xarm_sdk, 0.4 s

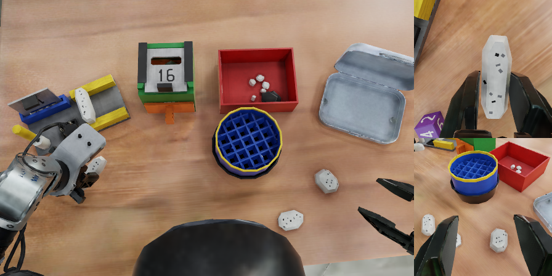R 147 -237 157, 59 70 -40, 73 -67 -9, 49. L 222 230 41, 17 -19 -97, -67 -74 2, 24. Camera 113 16 689, 25 -1 -97, -4 -100 0
right.set_servo_cartesian([146.9, -236.6, 157.3, -167.6, -65.8, 36.0])
right.set_gripper_position(513)
left.set_servo_cartesian([221.9, 229.7, 41.5, 178.6, -14.7, -41.5])
left.set_gripper_position(253)

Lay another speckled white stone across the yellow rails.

right.set_servo_cartesian([146.9, -236.7, 157.3, -167.6, -65.8, 36.1])
right.set_gripper_position(524)
left.set_servo_cartesian([221.8, 227.4, 42.5, 178.3, -15.1, -41.6])
left.set_gripper_position(0)
